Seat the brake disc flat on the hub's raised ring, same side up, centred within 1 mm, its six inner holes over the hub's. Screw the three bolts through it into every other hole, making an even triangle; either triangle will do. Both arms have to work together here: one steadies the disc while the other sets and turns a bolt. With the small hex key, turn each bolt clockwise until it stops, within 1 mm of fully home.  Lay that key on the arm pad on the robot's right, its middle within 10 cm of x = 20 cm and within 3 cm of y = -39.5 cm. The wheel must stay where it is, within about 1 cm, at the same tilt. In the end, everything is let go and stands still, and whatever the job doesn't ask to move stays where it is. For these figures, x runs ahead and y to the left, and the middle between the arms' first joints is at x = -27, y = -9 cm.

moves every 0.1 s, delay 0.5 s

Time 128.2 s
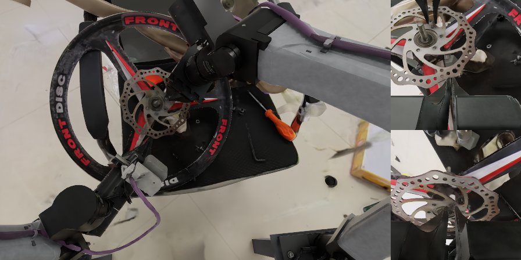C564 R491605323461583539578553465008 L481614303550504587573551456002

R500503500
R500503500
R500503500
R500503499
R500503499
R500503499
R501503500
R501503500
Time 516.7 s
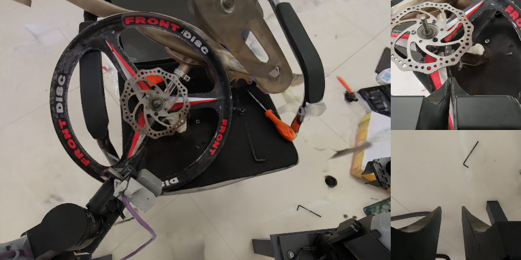C564 R644673292529596501503501400026 L479613297549504587573552457002

R486540486500514502500
R489539489501514501500
R492537491501514501500
R496537495502514499500
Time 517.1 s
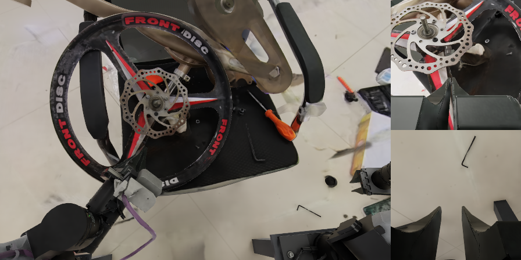C564 R642687289527596498491500400026 L479613297549504587573552457002

R499537496503514498500
R497536495502514499500
R495535494502514500500
R497531496502513499500
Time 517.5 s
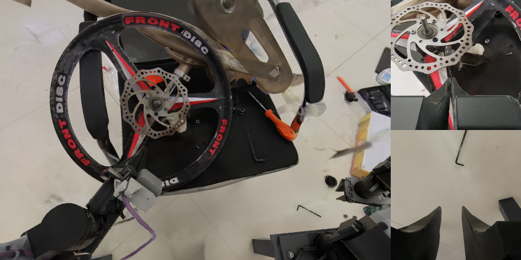C564 R636702284522597493479497402026 L479613297549504587573552457002

R499526497502511498500
R499521498502510498500
R501512499502508499500
R501509500502507499500
